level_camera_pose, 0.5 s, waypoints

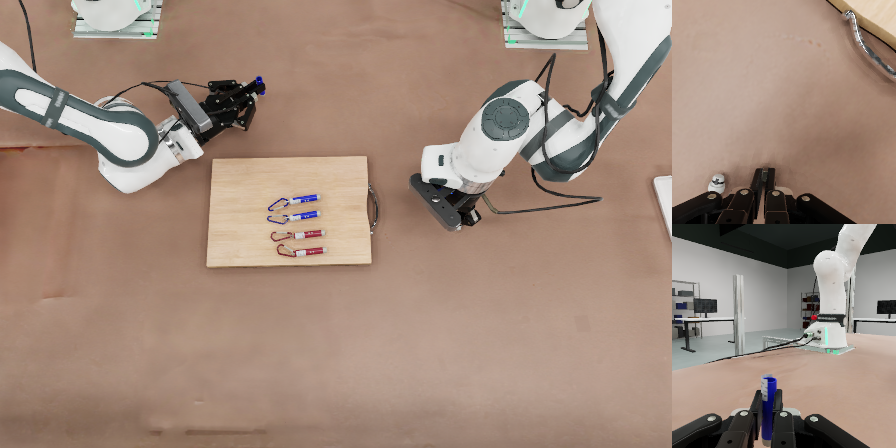R -161 942 618, 78 0 62, 62 1 -78, 13. L 230 1017 362, -8 99 -6, -62 0 79, 7. Camera 1030, 0 95 32, 100 0 0
R460736405578500562562501422013 L557754340492599494438500579007

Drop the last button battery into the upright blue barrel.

R460736405578500562562501422000 L555741344493600495437500578000
